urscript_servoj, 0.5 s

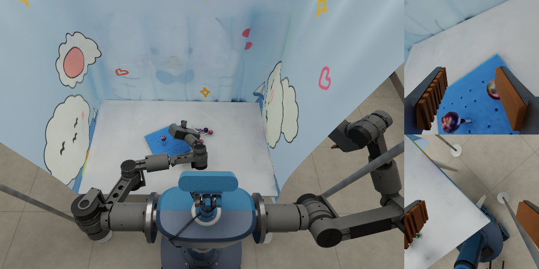R joints 54 19 -100 -70 -121 -100, 300 -494 382, 30 1 -95, -67 -71 -22, 68. L joints 17 108 -60 -18 103 -65, 511 140 138, 73 42 -54, 10 -85 -52, 37. Camera -174 26 1229, 50 -2 -86, 0 -100 2
servoj([0.9443, 0.3359, -1.7469, -1.2145, -2.1098, -1.7430]) # right
rq_move(0) # right
servoj([0.2984, 1.8790, -1.0478, -0.3182, 1.7974, -1.1328]) # left
rq_move(117) # left

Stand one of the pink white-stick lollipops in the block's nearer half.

servoj([0.3273, 1.8830, -1.1134, -0.3696, 1.7400, -1.2276]) # left
rq_move(118) # left
